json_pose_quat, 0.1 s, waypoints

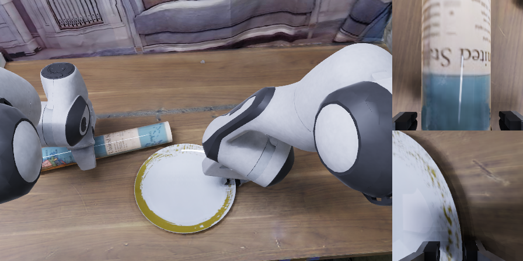R 497 -136 19, -1 35 -94, 0 -94 -35, 22. L 624 236 41, -1 0 -100, -98 -19 1, 78. Camera 15 5 875, 61 -6 -79, -10 -100 0
{"right": {"position": [0.497, -0.136, 0.019], "rotation": [0.177, -0.984, 0.000, 0.006], "gripper": 0.022}, "left": {"position": [0.624, 0.236, 0.041], "rotation": [0.003, 0.770, -0.638, -0.002], "gripper": 0.078}}

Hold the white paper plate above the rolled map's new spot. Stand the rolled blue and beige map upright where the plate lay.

{"right": {"position": [0.498, -0.131, 0.018], "rotation": [0.171, -0.985, 0.001, 0.002], "gripper": 0.023}, "left": {"position": [0.625, 0.237, 0.035], "rotation": [0.001, 0.770, -0.638, 0.001]}}
